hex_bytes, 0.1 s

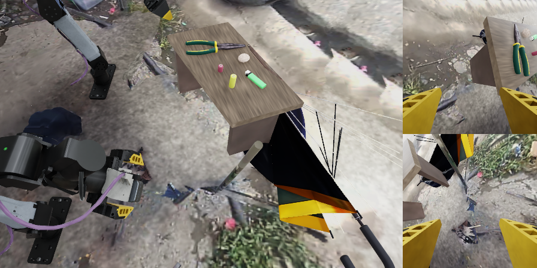R -182 579 224, 59 79 14, -20 32 -93, 93. L -144 573 874, 63 76 -16, 20 -36 -91, 93. Camera 843, -4 85 53, 100 4 0

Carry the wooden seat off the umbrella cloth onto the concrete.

7E477988186581086900082F7F2840798842795000
